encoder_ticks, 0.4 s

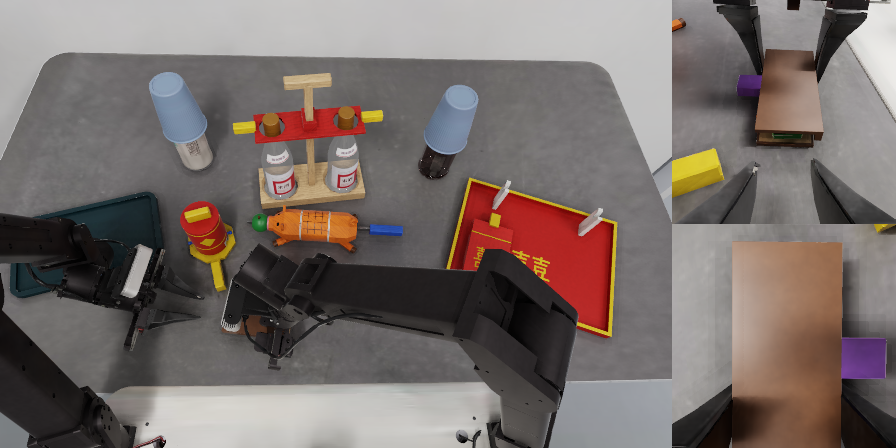R joints 62 112 70 -29 -6 -21, 185 74 18, 3 32 -95, 99 -12 -1, 53. L joints 15 109 45 -61 56 129, 203 205 43, -11 -89 -45, -99 10 5, 31. Camera -2 -12 747, 46 -3 -89, -1 -100 3
2749,3321,2846,1716,1984,1814,53,2219,3285,2562,1357,2683,3515,31

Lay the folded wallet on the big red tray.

2776,3194,2770,1631,2020,2219,12,2062,3208,2694,1278,2461,3084,31
